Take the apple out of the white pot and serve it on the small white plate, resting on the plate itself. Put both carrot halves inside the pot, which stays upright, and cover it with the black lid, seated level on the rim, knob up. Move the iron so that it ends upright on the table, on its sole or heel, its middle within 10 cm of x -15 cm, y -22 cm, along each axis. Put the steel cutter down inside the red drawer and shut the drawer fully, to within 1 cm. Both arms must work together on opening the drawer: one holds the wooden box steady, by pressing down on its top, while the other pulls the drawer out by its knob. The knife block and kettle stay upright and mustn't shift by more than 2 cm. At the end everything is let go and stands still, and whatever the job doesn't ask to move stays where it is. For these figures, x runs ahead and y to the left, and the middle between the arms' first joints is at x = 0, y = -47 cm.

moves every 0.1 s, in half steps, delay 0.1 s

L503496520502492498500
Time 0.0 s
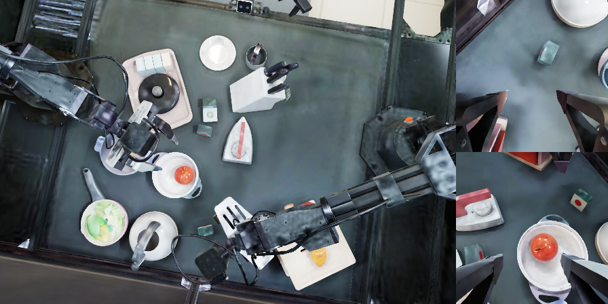C585 R465670267559571462551504586061 L500677222475596485560503420060

L504494542506484496500
L509486580510472492485
L511476607512462491485
R500504496500496510500 L514470627515454489492
R498506494501492518500 L518468637515450489500
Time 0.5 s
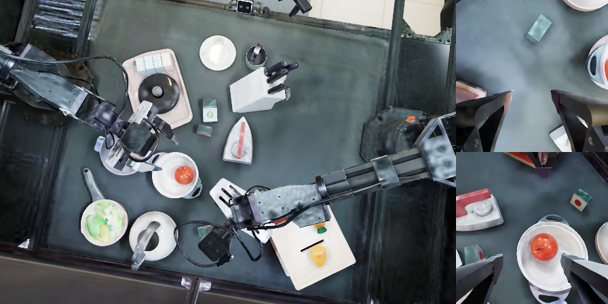C585 R464671267558572462549506587061 L502677240486599490579504439046

R501518472507488530500 L520472639517448487500
R504530452514486539500 L518474639517448487500
R506540444522482537500 L514480629515452489500
R508546446529480533500 L511484621514456493500
R510532462525482519500 L506496586510466494500
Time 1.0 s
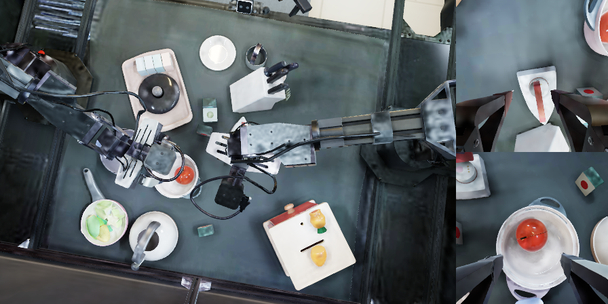C585 R462680259538590478533509594061 L507675270501600499597499475046

R513516479520484509500 L501504558508474496500
R512500491510490500500 L497504526504486498500
R512492497504496498500 L496500508502494500500
R508488496 L496496502
R508488496 L496496498
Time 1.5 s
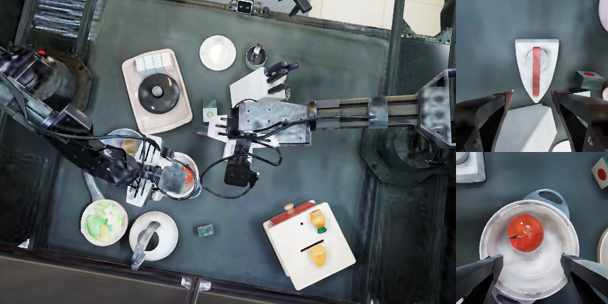C585 R462684257535593489526501596061 L507676278503600503599497485046

R508488496 L496496498
R508488496 L496496498
R508488498 L496496498
R504492500 L496498500
R504494498
R502494500
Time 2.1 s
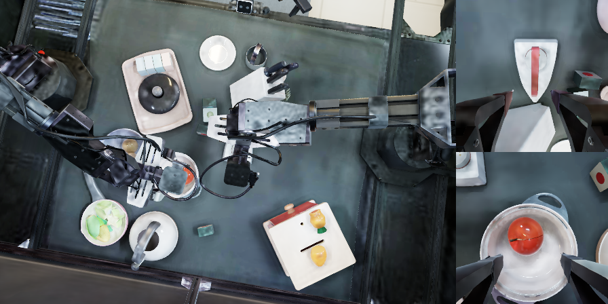C585 R463683257535593489526501596061 L507675278503600503599498486046

R500496498
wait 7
R510516500
R518532501500500498500
R522544503
R524550507
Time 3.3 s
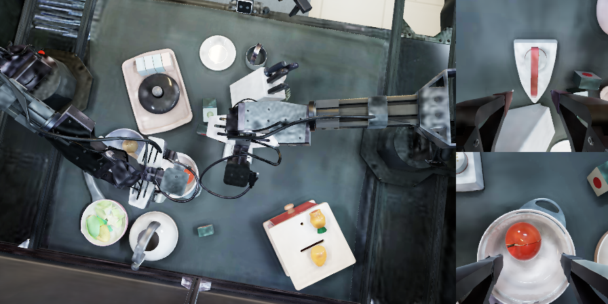C585 R466685255538592488527502596061 L507676278503600503599498486046

R518546509
R514536509
R512534505 L500514498
R510536500 L498530498500498502500
R508528502 L500546498
